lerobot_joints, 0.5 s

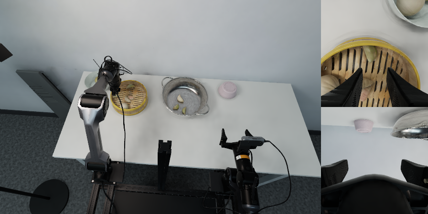R joints -1 2 -1 2 17 -4, 186 -297 187, 97 1 -25, -3 100 -4, 99. L joints -2 117 -91 6 60 -98, 438 321 101, 14 12 -98, 99 6 14, 33. Camera -188 26 981, 52 3 -86, 8 -100 1
{"right_j1.pos": -1.1, "right_j2.pos": 2.3, "right_j3.pos": -0.7, "right_j4.pos": 1.5, "right_j5.pos": 16.6, "right_j6.pos": -3.8, "right_grip.pos": 100, "left_j1.pos": -1.7, "left_j2.pos": 116.8, "left_j3.pos": -91.1, "left_j4.pos": 6.0, "left_j5.pos": 60.2, "left_j6.pos": -97.5, "left_grip.pos": 33}

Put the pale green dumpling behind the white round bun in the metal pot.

{"right_j1.pos": -1.1, "right_j2.pos": 2.3, "right_j3.pos": -0.7, "right_j4.pos": 1.5, "right_j5.pos": 16.7, "right_j6.pos": -3.8, "right_grip.pos": 100, "left_j1.pos": -1.1, "left_j2.pos": 117.3, "left_j3.pos": -91.4, "left_j4.pos": 6.1, "left_j5.pos": 60.3, "left_j6.pos": -97.9, "left_grip.pos": 34}
